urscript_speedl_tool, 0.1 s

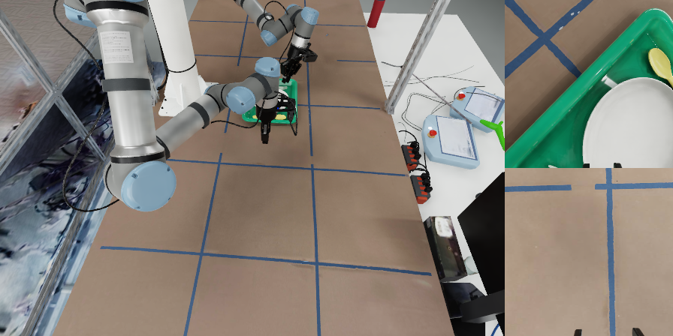R 37 823 745, 0 100 -1, -10 -1 -100, 47. L 151 889 1179, -28 93 -23, -71 -37 -60, 25. Camera 982, -1 81 59, 100 2 0

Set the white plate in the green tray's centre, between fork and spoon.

speedl(in_tool([0.000, 0.000, 0.000, 0.00, 0.00, 0.00]), a=5) # right
rq_move(120) # right
speedl(in_tool([0.001, 0.016, -0.041, 0.00, 0.00, 0.00]), a=5) # left
rq_move(184) # left
